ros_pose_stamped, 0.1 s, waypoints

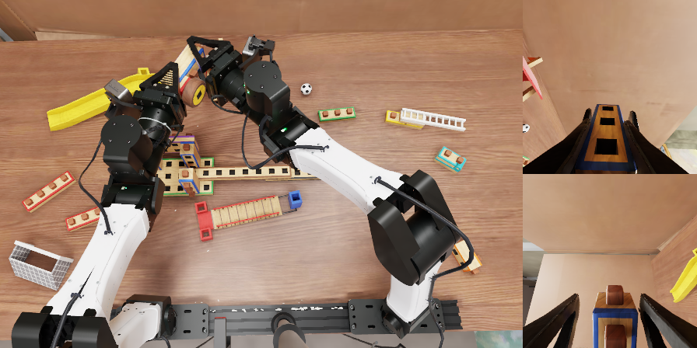R 469 145 311, 70 71 1, 1 0 -100, 53. L 426 184 308, 97 -25 0, 0 1 100, 31. Camera 27 32 872, 34 0 -94, -2 -100 -1
right_pose: {position: {x: 0.4688, y: 0.1445, z: 0.3112}, orientation: {x: -0.653, y: 0.265, z: -0.273, w: 0.655}}
right_gripper: {position: 0.0526}
left_pose: {position: {x: 0.4262, y: 0.1841, z: 0.3076}, orientation: {x: 0.559, y: 0.434, z: 0.429, w: 0.561}}
left_gripper: {position: 0.0312}

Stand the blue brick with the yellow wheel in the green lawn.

right_pose: {position: {x: 0.4640, y: 0.1360, z: 0.3112}, orientation: {x: -0.652, y: 0.267, z: -0.271, w: 0.656}}
right_gripper: {position: 0.0536}
left_pose: {position: {x: 0.4262, y: 0.1841, z: 0.3076}, orientation: {x: 0.558, y: 0.437, z: 0.430, w: 0.560}}
left_gripper: {position: 0.0000}
